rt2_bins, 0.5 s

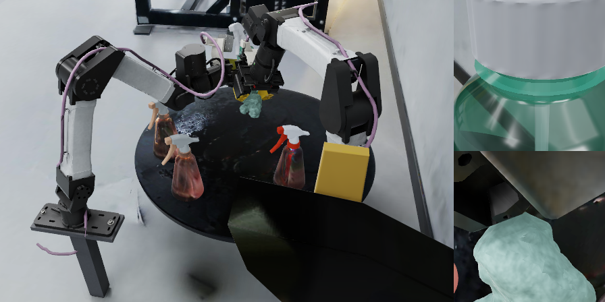R 292 -69 227, 24 29 -93, 45 -88 -16, 42. L 414 -44 250, 72 -70 3, -66 -66 37, 61. Camera -655 -185 838, 76 14 -64, 18 -98 0

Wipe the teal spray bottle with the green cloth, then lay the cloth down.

0 108 141 101 120 162 64 152 133 130 130 147 114 126 104
